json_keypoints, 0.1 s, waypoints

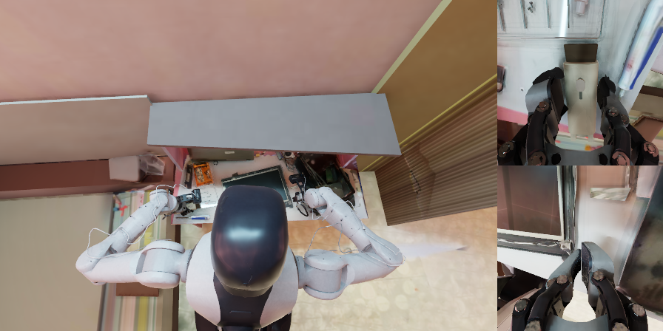R 331 -248 49, 19 25 -95, 34 -92 -18, 0. L 259 303 29, 11 -33 -94, -95 -30 0, 38. Camera 50 -12 1342, 33 2 -95, 5 -100 0
{"right": {"points": [308.3, -278.3, 162.4, 327.5, -238.7, 50.3, 334.2, -257.2, 46.7]}, "left": {"points": [245.6, 342.5, 141.1, 231.2, 294.2, 28.5, 286.1, 311.7, 28.7]}}

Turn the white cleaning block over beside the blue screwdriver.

{"right": {"points": [308.3, -277.9, 162.9, 327.7, -238.2, 50.8, 334.4, -256.6, 47.2]}, "left": {"points": [244.7, 343.2, 139.7, 224.1, 293.5, 27.0, 290.3, 314.6, 27.0]}}
